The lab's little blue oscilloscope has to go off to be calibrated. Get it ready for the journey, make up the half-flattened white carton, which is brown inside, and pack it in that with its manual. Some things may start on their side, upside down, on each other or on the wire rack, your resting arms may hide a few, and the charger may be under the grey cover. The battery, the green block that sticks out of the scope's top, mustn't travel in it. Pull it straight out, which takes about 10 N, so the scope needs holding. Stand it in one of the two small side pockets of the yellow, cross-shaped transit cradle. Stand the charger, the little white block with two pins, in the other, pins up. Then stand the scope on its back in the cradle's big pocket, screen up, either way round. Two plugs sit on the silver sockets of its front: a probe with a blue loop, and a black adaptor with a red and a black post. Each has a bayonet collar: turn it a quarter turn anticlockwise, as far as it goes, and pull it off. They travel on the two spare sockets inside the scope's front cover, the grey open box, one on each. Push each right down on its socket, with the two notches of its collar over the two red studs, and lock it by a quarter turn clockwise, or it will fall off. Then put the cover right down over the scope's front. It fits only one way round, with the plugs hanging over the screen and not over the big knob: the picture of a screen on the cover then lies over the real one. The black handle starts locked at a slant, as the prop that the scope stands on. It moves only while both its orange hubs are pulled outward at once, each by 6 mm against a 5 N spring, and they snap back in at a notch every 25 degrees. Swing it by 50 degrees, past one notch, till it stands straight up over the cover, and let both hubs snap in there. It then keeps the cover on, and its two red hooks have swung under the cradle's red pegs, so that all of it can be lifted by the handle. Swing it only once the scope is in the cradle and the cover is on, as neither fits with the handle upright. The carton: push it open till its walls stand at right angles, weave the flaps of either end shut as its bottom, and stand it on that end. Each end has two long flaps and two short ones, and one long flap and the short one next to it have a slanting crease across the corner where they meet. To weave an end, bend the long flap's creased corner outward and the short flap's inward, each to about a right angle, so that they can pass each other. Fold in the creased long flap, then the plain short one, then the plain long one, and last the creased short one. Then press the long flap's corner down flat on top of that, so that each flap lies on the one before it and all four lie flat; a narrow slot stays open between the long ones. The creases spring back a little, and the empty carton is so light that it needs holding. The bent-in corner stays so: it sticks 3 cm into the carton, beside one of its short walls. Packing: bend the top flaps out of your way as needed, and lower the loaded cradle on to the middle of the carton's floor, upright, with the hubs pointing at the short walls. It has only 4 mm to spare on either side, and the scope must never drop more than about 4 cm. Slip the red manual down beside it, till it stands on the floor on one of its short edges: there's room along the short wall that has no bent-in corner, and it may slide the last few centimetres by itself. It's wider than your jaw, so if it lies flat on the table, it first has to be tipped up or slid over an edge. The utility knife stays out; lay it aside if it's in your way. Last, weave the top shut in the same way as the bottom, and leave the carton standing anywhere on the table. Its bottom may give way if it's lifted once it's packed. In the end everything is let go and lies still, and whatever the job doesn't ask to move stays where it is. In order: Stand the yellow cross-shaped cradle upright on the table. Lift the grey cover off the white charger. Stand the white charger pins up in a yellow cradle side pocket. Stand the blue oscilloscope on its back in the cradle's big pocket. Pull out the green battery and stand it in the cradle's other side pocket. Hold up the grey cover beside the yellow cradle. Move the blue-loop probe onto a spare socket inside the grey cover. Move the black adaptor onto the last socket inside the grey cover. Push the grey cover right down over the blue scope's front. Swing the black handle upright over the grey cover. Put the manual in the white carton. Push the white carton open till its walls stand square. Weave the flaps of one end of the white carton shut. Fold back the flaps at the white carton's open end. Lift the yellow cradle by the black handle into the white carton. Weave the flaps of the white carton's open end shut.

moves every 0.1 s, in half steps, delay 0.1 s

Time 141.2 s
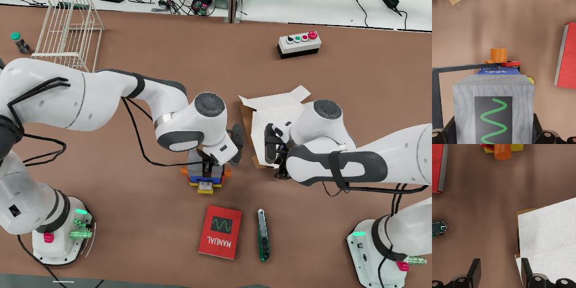C565 R553751347482598493507508599048e624609286 L494744350499600501493500400073e397614323

L502512501
L502512501
L502512501
L503514499
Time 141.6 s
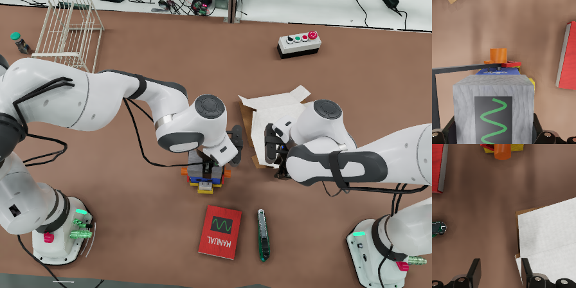C565 R553751347482598493507508599048e624609286 L494746350499600501493500400073e398614324

L502514501
L502514501
L502514501
L500516500
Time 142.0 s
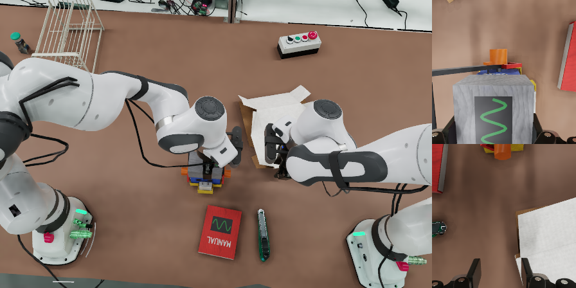C565 R553751347482598493507508599048e624609286 L495748350499600501493501400073e399615325

L502514501
L502514501
L502514501
L502512501
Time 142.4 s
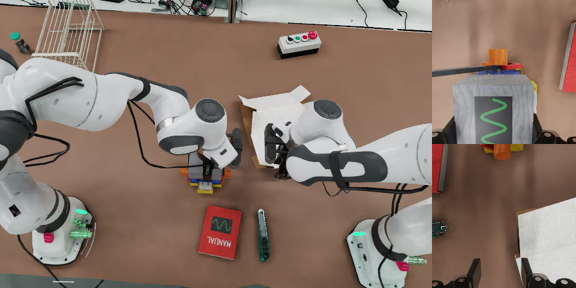C565 R553751347482598493507508599048e624609286 L495750350499600501493500400073e400616326

L502508501
L500508500
L500508500
L500508500
L500508500
L500508500
L500508500
L500508500
L500508500498498499515
L500508500498498499515
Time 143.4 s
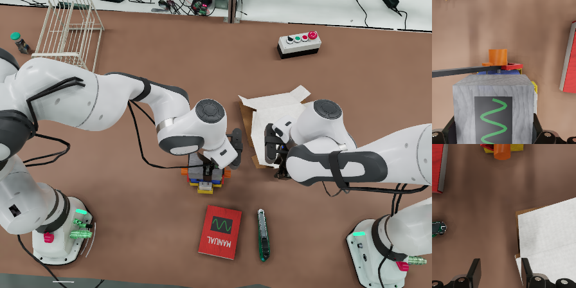C565 R553751347482598493507508599048e624609286 L495751350499600501493500400073e401616326

L500508500498500499515
L501506498500500500508
hold
hold
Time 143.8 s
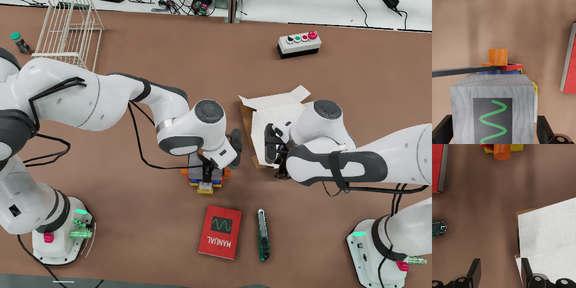C565 R553751347482598493507508599048e624609286 L495752349499600500493500400088e401616327

hold
hold
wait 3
L499470502498500499500
L496440503
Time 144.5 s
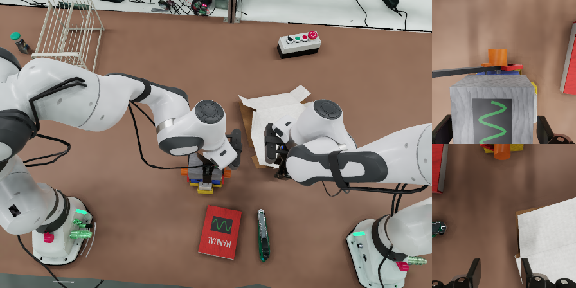C565 R553751347482598493507508599048e624609286 L495751350499600500493500400088e401616326

L493436501496500500500
L479468501486498498489
L474504508475496493489
L464518520468496489482
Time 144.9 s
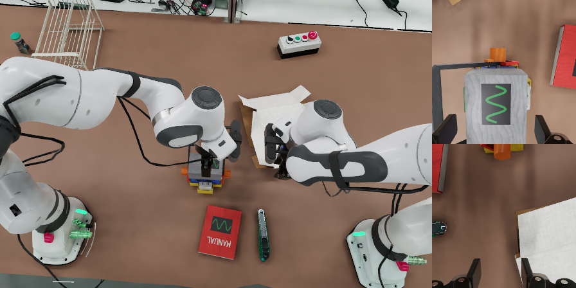C565 R553751347482598493507508599048e624609286 L493743350501600494495494400080e396614323

L463518518466496488490
R472488502 L467518509467496491482
R445474503 L472516509471498491490
R437470503 L479514508477498493492
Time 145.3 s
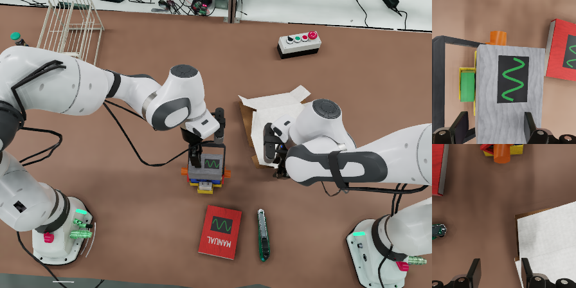C565 R549750347482598494507508599048e623609287 L486746354508595471497471404060e394614327

R440482505 L474520512478498494494
R438492509 L470524512476498495494
R436494505 L468526516478498496494
R435502507 L464536525480498495500
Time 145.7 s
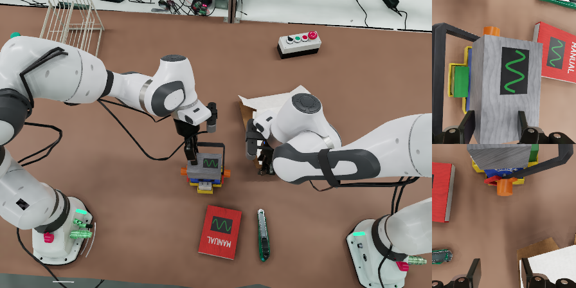C565 R534745348482598493507508599048e620610294 L482747355513587452498452412050e395615333

R437510508 L463542527481498493500
R435514507 L465546528483498494500
R445518509 L466550530488498497500
R455520507 L473552525490498498500
